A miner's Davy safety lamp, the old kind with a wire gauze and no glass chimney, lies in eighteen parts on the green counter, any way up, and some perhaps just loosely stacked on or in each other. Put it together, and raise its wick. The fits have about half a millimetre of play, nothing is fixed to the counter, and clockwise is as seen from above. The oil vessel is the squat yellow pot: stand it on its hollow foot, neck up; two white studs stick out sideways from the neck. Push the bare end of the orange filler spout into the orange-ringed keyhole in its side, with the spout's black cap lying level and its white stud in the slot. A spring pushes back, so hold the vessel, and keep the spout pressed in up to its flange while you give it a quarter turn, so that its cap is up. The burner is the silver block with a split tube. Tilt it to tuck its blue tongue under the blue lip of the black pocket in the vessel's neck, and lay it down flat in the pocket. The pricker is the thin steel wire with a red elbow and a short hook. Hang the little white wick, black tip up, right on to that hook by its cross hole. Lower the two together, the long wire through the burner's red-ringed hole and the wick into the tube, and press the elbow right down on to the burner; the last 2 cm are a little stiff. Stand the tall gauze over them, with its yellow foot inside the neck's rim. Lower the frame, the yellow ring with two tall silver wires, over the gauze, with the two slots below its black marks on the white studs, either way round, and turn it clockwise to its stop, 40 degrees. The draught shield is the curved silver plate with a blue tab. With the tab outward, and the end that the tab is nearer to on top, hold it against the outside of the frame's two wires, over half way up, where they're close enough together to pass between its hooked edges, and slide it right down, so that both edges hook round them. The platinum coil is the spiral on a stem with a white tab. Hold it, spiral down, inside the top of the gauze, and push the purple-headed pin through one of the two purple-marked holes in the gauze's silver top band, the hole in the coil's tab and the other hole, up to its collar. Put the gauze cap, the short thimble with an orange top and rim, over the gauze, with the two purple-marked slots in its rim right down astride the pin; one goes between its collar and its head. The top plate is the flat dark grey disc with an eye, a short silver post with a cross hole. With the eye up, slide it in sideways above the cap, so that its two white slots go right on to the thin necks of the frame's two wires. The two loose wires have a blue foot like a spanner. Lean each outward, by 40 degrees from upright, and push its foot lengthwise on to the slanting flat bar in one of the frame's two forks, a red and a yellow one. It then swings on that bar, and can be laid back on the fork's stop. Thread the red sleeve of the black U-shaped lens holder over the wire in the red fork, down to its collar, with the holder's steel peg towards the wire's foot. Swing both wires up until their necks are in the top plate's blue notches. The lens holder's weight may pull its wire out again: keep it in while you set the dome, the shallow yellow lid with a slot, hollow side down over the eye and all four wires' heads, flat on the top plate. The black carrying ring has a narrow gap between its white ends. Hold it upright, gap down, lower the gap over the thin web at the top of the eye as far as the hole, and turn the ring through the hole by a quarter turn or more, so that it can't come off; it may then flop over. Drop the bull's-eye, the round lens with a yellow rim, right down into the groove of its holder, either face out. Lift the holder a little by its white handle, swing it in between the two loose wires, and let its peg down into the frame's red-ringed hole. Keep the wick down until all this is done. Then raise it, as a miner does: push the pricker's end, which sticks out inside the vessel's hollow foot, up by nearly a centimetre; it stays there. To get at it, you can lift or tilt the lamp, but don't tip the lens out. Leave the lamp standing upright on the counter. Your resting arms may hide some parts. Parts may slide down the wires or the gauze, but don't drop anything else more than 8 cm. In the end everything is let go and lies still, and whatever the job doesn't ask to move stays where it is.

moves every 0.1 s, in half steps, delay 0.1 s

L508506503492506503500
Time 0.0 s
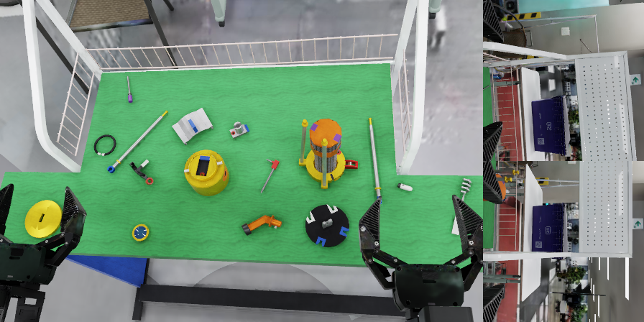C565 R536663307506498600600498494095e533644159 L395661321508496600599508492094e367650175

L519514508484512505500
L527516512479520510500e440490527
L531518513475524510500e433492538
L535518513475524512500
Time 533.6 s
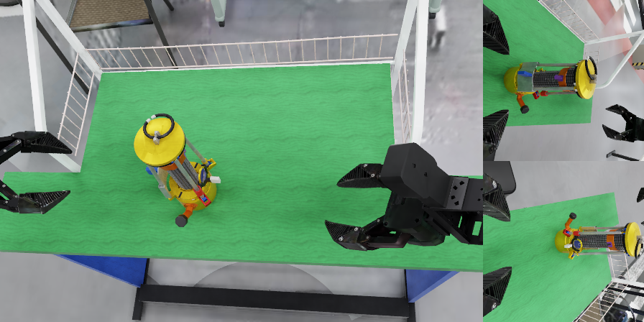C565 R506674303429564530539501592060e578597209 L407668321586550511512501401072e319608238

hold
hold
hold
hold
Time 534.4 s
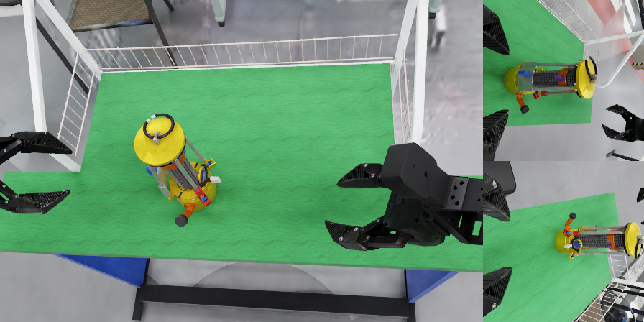C565 R506674303429564530539501592060e578597209 L407669321586550511512500401072e319608238

done
